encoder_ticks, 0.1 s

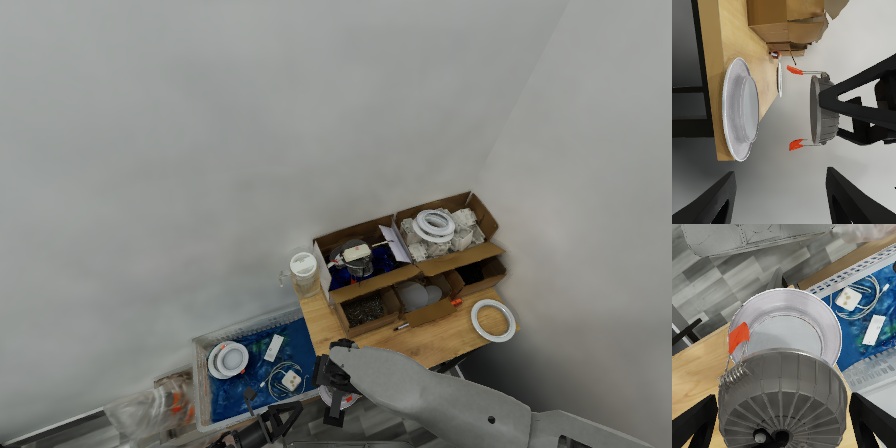R joints -16 -22 71 88 71 15 73, 302 43 97, -1 0 -100, 19 98 0, 82. L joints -21 18 -14 -57 59 25 67, 245 150 55, 53 -85 -5, -1 -6 100, 54. Torso joints -30. Base. Camera 158 57 998, 56 0 -83, 0 -100 0
1869,1803,2853,3044,2859,2216,2878,82,1813,2258,1884,1395,2720,2336,2810,54,-30,0,0,2048

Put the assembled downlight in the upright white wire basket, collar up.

1868,1808,2860,3030,2867,2216,2868,60,1823,2258,1879,1407,2719,2345,2815,56,-30,0,0,2048
